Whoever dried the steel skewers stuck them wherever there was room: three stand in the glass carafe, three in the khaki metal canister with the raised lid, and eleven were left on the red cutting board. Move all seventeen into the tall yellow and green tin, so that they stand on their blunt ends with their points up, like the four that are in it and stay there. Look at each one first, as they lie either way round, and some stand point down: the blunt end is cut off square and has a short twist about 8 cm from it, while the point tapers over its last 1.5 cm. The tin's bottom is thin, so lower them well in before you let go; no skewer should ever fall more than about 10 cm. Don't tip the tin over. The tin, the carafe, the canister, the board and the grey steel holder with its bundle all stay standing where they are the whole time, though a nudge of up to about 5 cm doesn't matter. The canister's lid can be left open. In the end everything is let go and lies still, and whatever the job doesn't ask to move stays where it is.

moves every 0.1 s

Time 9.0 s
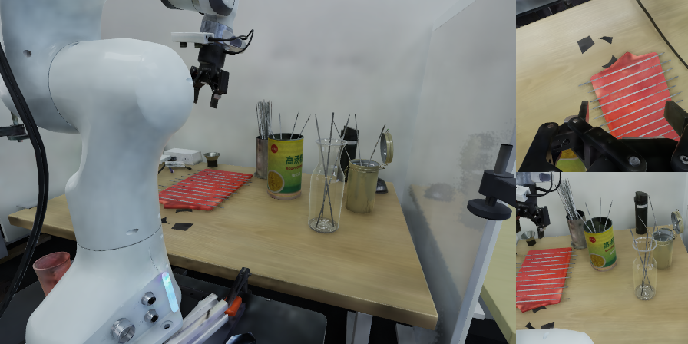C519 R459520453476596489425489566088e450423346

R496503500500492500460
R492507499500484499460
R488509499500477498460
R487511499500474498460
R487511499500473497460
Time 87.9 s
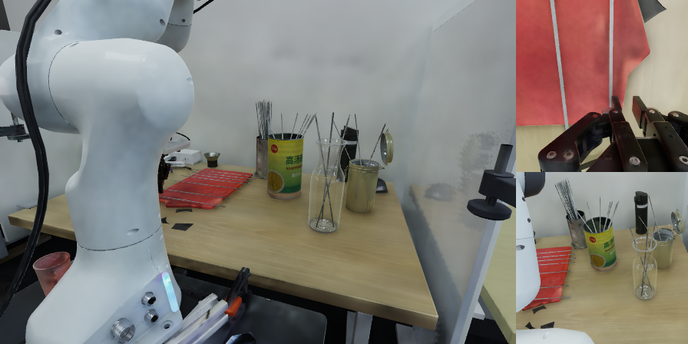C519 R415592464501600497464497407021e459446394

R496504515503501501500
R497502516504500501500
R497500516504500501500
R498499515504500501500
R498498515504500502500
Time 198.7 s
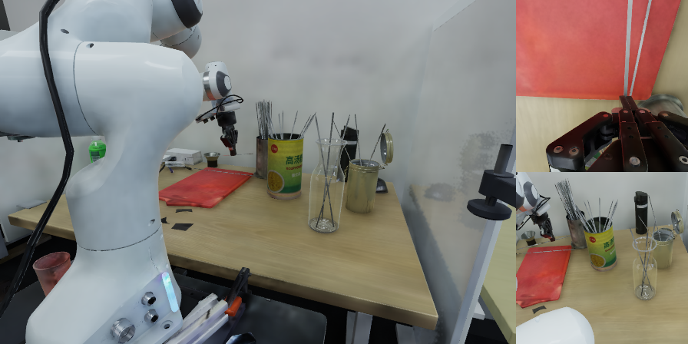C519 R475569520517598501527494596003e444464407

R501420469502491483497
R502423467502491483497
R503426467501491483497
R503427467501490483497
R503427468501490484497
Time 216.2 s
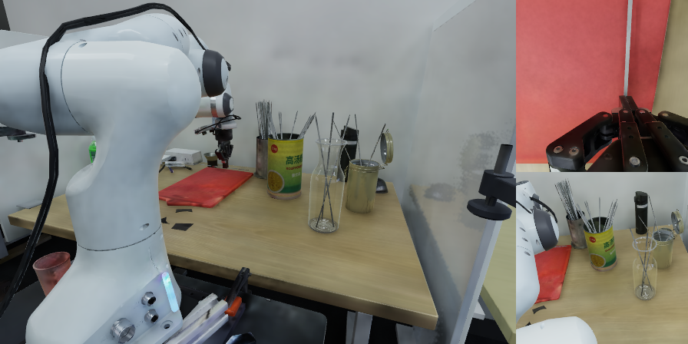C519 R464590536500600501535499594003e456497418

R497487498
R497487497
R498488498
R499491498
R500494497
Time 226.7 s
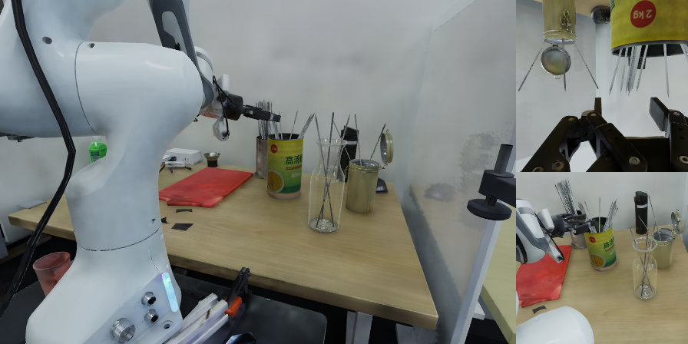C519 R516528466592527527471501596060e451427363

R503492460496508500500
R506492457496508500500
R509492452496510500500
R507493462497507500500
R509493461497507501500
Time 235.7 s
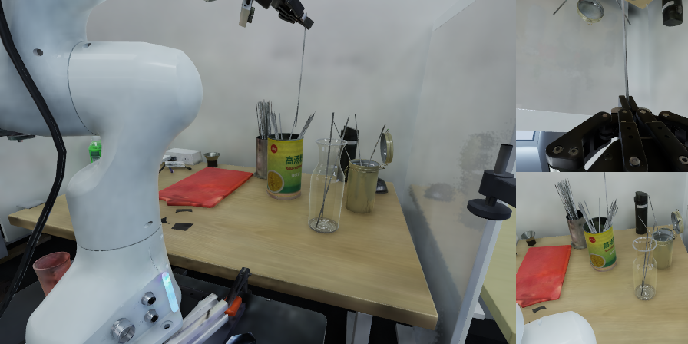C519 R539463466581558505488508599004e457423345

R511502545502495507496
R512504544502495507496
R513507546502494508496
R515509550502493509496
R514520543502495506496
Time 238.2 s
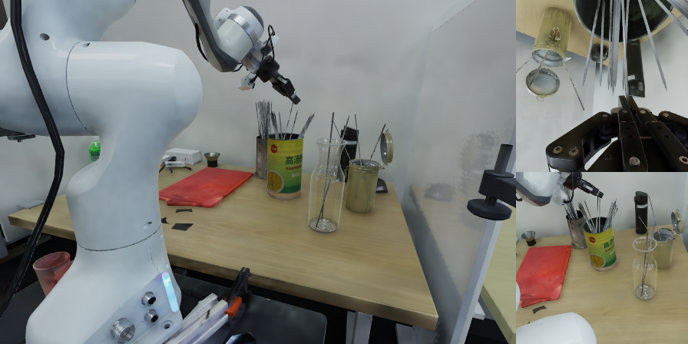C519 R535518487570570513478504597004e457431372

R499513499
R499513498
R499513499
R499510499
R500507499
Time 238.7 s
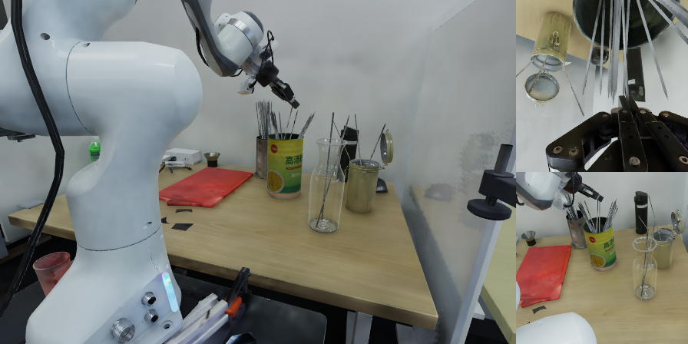C519 R534521487570570513478504597004e457431373

R500504499
R500503499
R500503499
R500503498
R501502498
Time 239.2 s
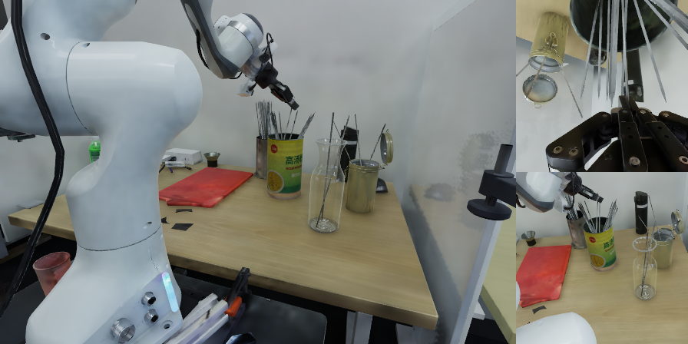C519 R534522487570570514477503597004e457431373

R502500498
R502498498
R502497498
R501497498
R500498499
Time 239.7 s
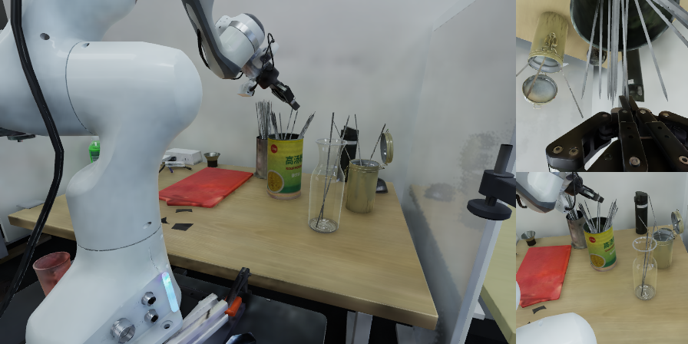C519 R534522487570570515477502597004e457431372

hold
hold
hold
hold
R499500500500500500540
R499500500500500500540
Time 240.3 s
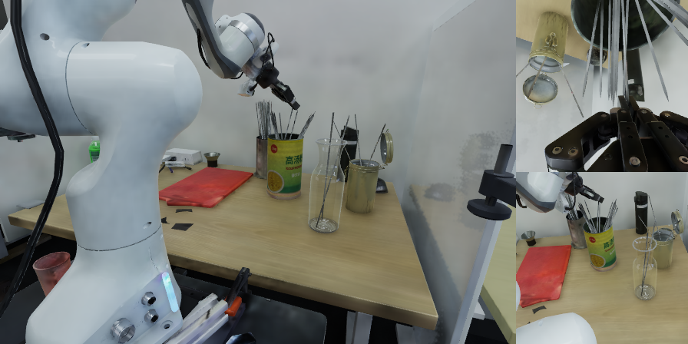C519 R534522486570570515477502597011e457431372

R488492498499501500540
R477485495499502499540
R464471484497510499537
R454461473495517498528
R469465464495520499520
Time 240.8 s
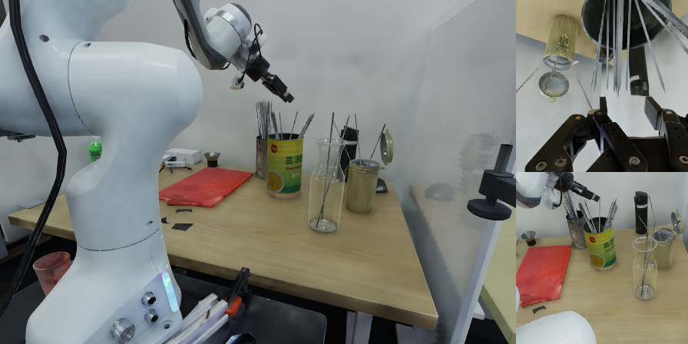C519 R526514482573568507485505599053e455429368

R488471460496518500511
R509480457496517500500
R514489465497514500500
R516496464497513501500
R517501461497514501500
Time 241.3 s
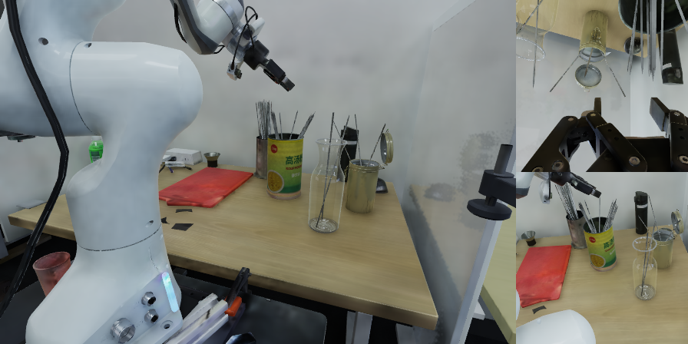C519 R528507470574566493502509600061e455427362

R519503456497515501500
R515502463498513501500
R514505463498513501500
R515507461497514501500
R517510457497515501500
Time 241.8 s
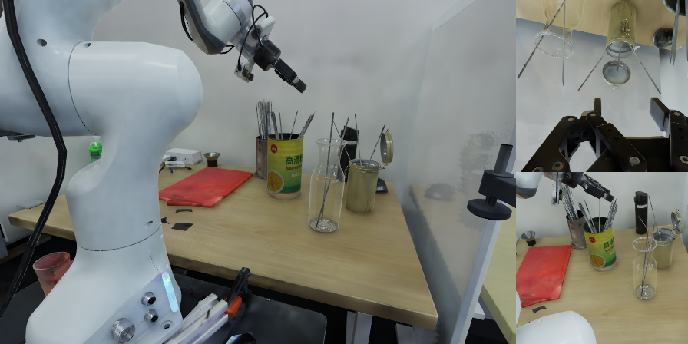C519 R536508456573565480517511598061e456426360

R513509464497513501500
R513512464497513501500
R514515463497514501500
R516518459497515501500
R513516467498513501500
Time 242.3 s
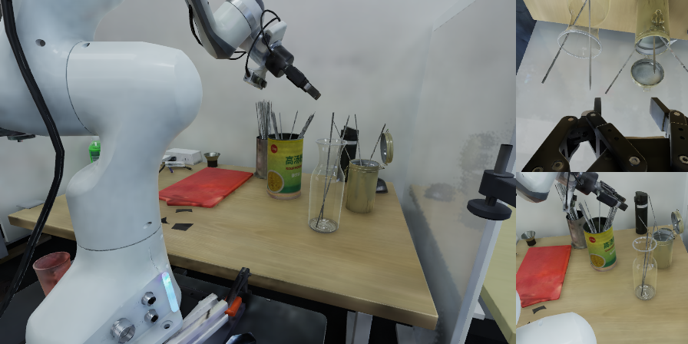C519 R544512442570564467531515594061e458426359

R514519469498513501500
R515522469497514500500
R517525468497515500500
R515522474497513500500
R514521479497511500500
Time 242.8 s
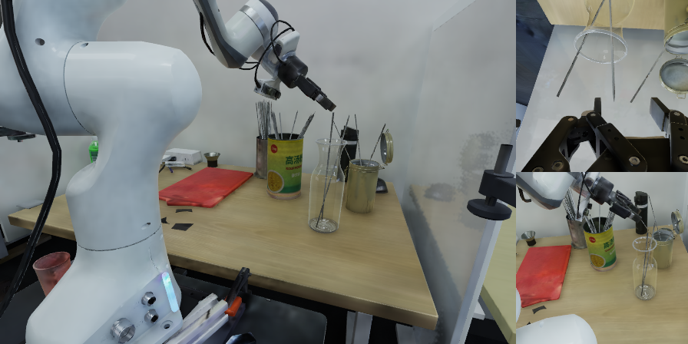C519 R550519431565562457543516589061e459427361

R513519484498508500500
R512518488499507500500
R511517491499506501500
R510515494500505501500
R508513496500504501500
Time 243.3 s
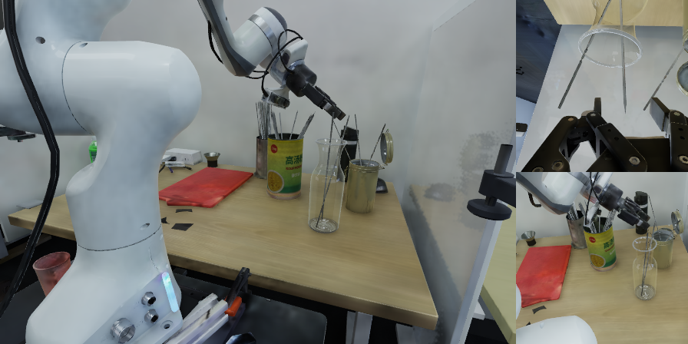C519 R555524425563561452548518586061e461428364

R507512497500503501500
R506511498501503501500
R506511498501503501500
R506511498501503501500
R505510498500503500500
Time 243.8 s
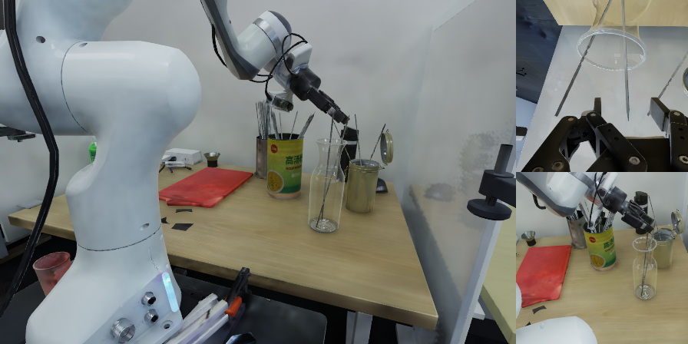C519 R557526423562561451549519585061e461428365

R504508500
R503506502
R502505503
R502504503
R502503503
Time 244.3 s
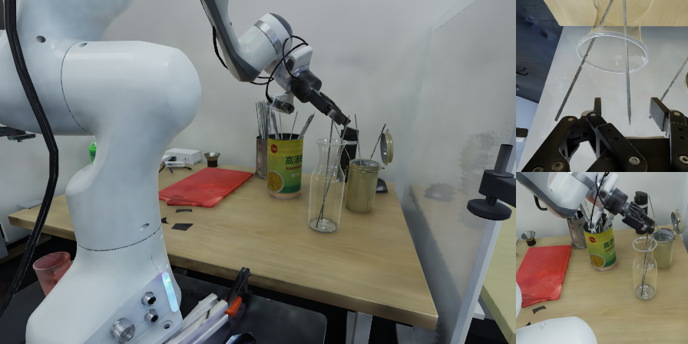C519 R557527423562560450550519585061e462429366

R502503503
R502502503
R502501503
R501499503
R501499502
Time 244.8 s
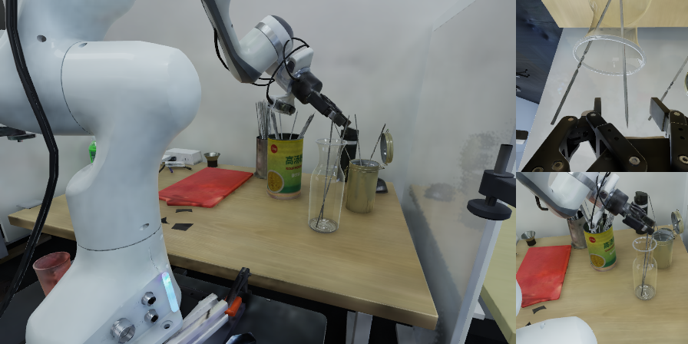C519 R557528423561561449551518584061e462429367

hold
hold
hold
hold
R505505495499500501460
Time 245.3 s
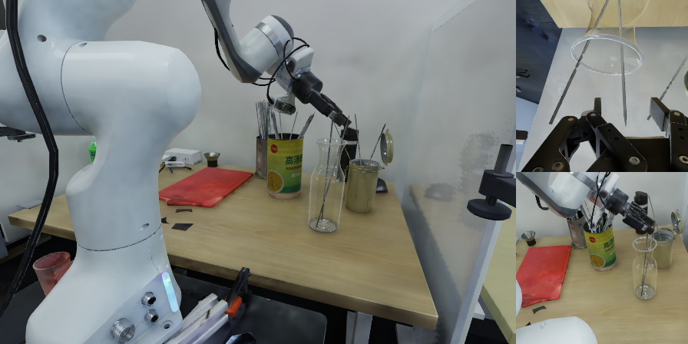C519 R558528424561561449551518584059e462430368

R511511490499500502460
R511511491499500502460
R507509494499499501460
R502505497499499501461
R499502500499498501470
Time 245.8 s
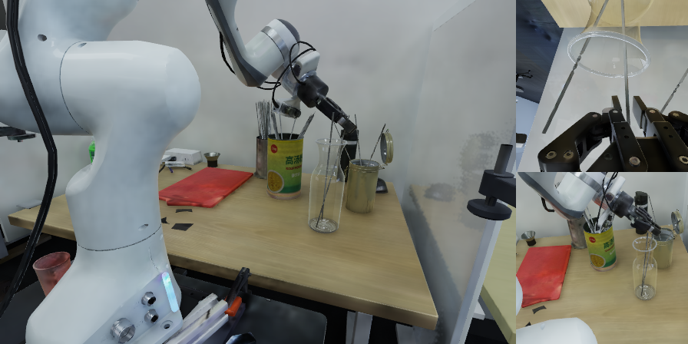C519 R561530421560561448553519583017e463430369

R499501501500498501479
R499501501500498501488
R501490501500498501495
R503479501
R506460502
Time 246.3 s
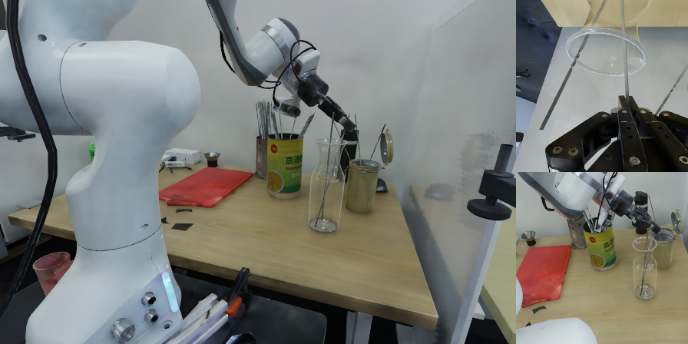C519 R561529422560561449551520584005e463430368

R509443502
R511429501
R511424501
R510423499
R508425499
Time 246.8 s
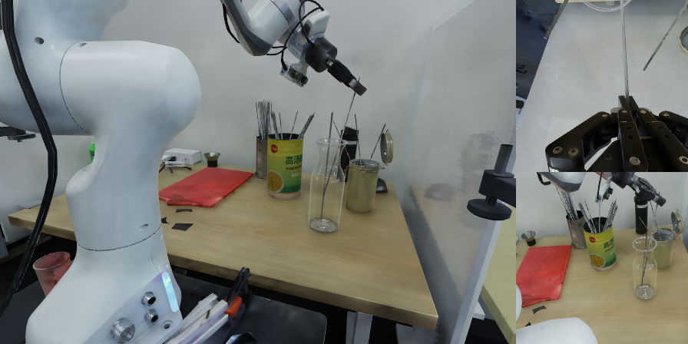C519 R566505424562561451550519585005e462427362

R505427498
R502427498
R499428498
R496427498
R494427498
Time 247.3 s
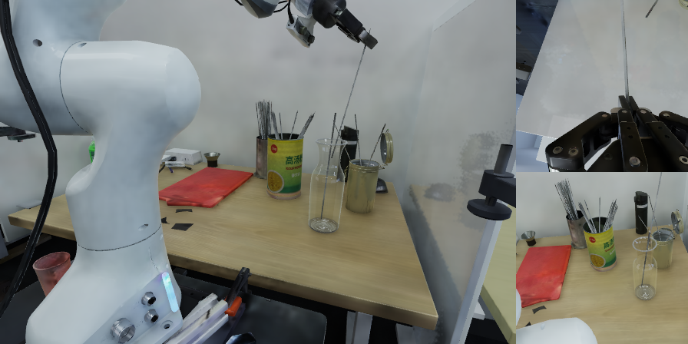C519 R569478424562561450550519585005e462426358

R494427498
R493449499
R494470499
R494489499
R494497498498502500496
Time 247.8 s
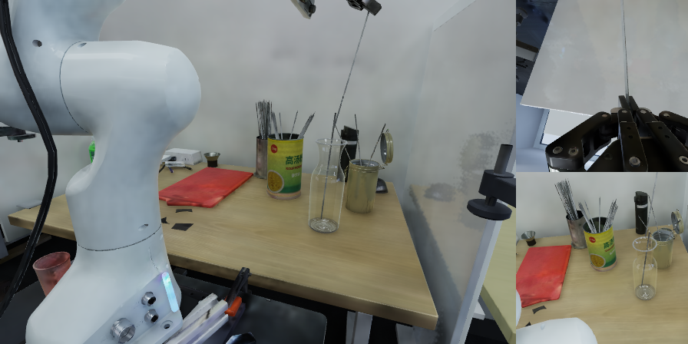C519 R569463424562562451549518585005e462426357

R494499498498503500496
R495499499498503500496
R496498500
R498498500
hold
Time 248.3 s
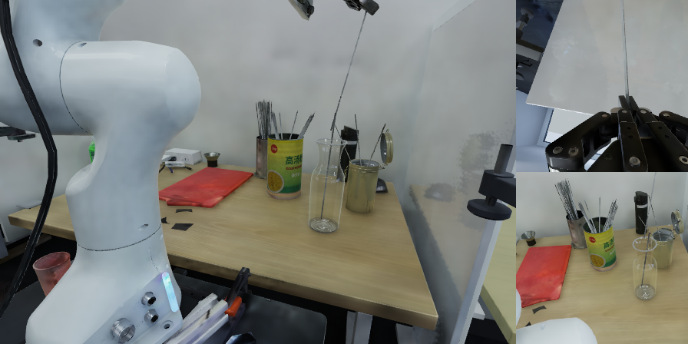C519 R567463424560561449551520584005e461426358

hold
hold
hold
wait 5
R495501515502495500496
R490501529503490501496
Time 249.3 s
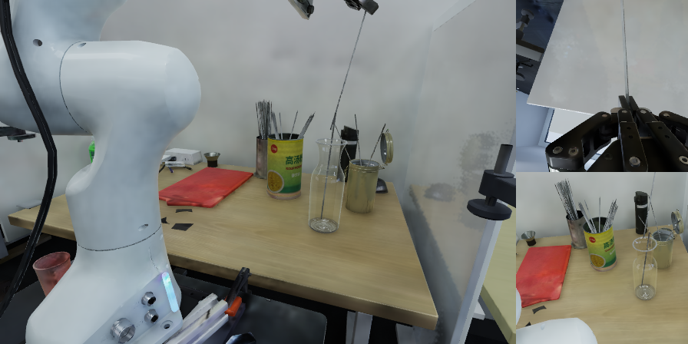C519 R567462424560561449551520584005e461426359

R486501542504485501496
R489500537503486501496
R488500538503485501496
R488500540503484502496
R486500545503482502496
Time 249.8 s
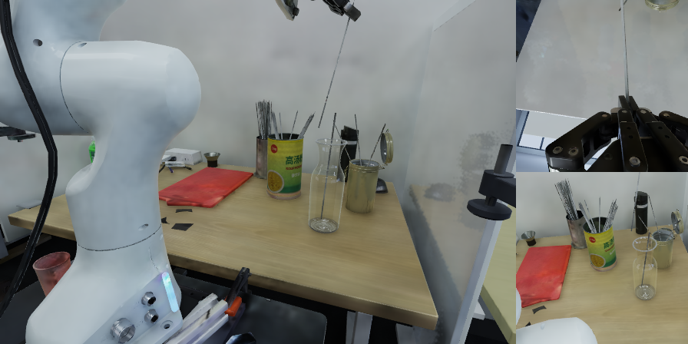C519 R562463440567564463537515592005e460426359

R488500536502485502496
R487500538502485502496
R487501541502484502496
R486501546503482501496
R488500538502485501496
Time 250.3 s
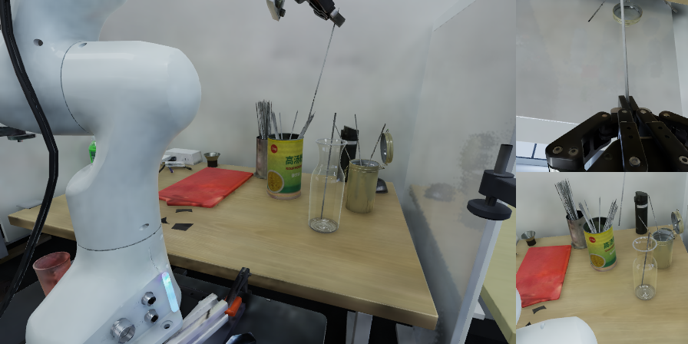C519 R557464455571566477520511597005e459427360

R487501539502485501496
R486501542502484501496
R485502547502482501496
R488501538502485501496
R487501539502485501496
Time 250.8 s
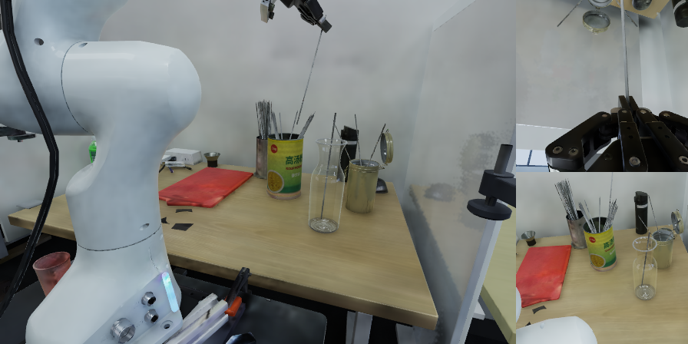C519 R552465469573568492504507600005e459427362

R486501542502484501496
R484501547502482500496
R487501539502485500496
R487512535501486500496
R486522531501486500496
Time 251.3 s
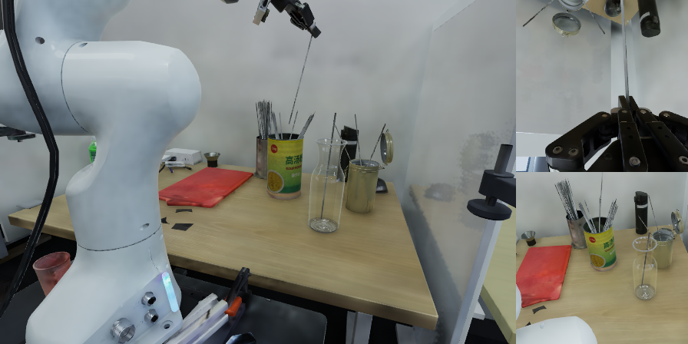C519 R547467483572569507488503599005e459428365

R484530531501486500496
R484540520501489500496
R485546510500492500496
R486549502500495500496
R489537498500497499496
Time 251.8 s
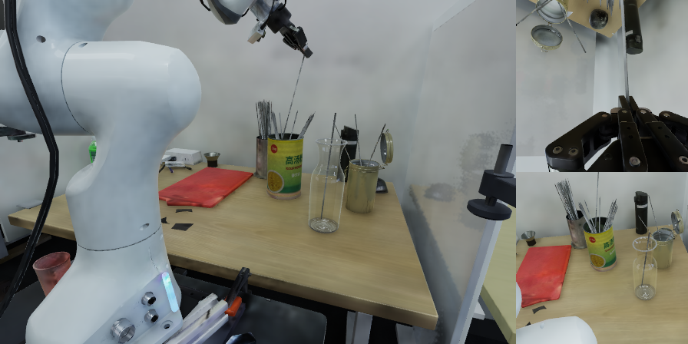C519 R543482489570570513480502598005e459429367

R489537496501497498496
R488538496501497498496
R487544495501497498496
R488537495500497499496
R488538496500496499496
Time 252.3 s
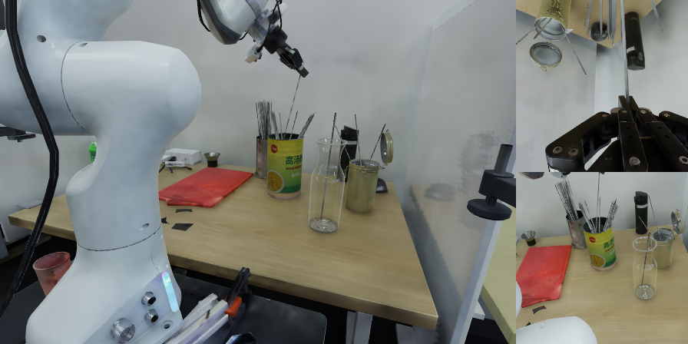C519 R540497489570570512480503598005e458429368

R488539496501496498496
R487542496501496498496
R487537496501497498496
R487534496501497499496
R488528497501497499496
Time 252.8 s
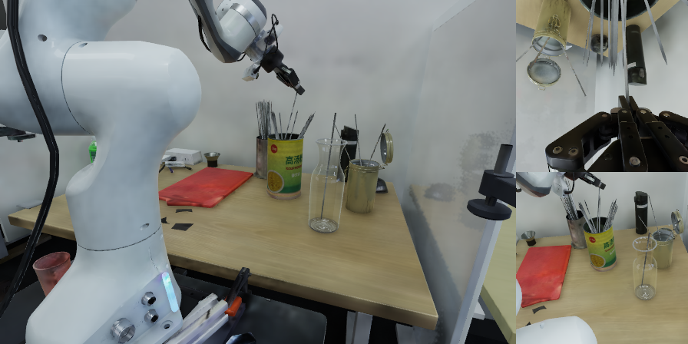C519 R538510488571569512480502598005e458430370

R489525497501496499496
R490521497500496499496
R491518497500496499496
R492515498500497499496
R492512498501497499496
